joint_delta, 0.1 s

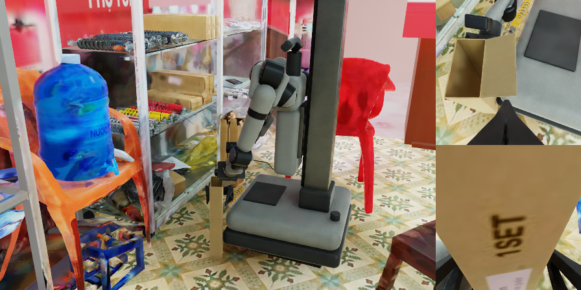R joints -22 11 -84 -61 16 -27 -25, 239 197 226, -15 95 -28, 99 16 0, 77. L joints -39 112 -94 -113 20 -44 -27, 144 276 397, 25 -72 -65, -94 -33 1, 0. Camera -362 1679 1071, 35 -87 -34, -93 -37 0

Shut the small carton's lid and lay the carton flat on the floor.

R503491503507498505502499
